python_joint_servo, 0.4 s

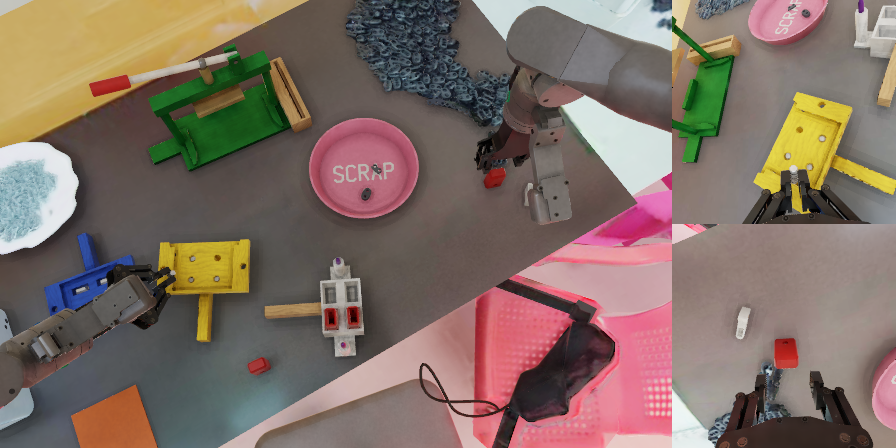R joints 108 53 -132 -82 -25 -53 42, 439 -355 75, 1 0 -100, 12 99 0, 41. L joints -83 72 110 -110 -42 4 -21, 432 150 95, 41 -67 -62, -91 -23 -35, 7. Camera 168 -52 855, 32 -5 -95, -32 -95 -6
right.servo_j([1.890, 0.934, -2.307, -1.424, -0.430, -0.919, 0.739])
right.gripper.move(0.041)
left.servo_j([-1.446, 1.261, 1.914, -1.916, -0.732, 0.078, -0.373])
left.gripper.move(0.007)

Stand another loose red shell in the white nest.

right.servo_j([1.845, 0.957, -2.243, -1.420, -0.427, -0.922, 0.780])
right.gripper.move(0.042)
left.servo_j([-1.307, 1.192, 1.906, -1.916, -0.962, -0.017, -0.118])
left.gripper.move(0.000)
